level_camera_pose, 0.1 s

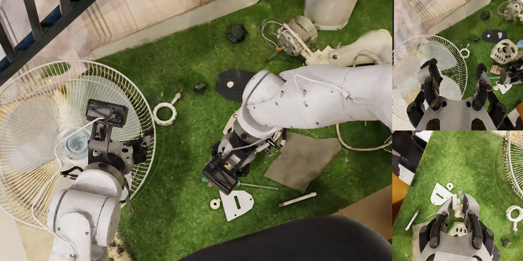R 48 989 163, -41 77 -50, -77 0 64, 22. L -138 875 243, 16 62 77, 98 -1 -19, 82. Camera 1074, 0 96 26, 100 0 0
R512747291459577450423500564022 L465719311516562577598499481082

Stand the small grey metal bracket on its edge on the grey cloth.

R520746292459577451423500564000 L473722309520563575597499475074
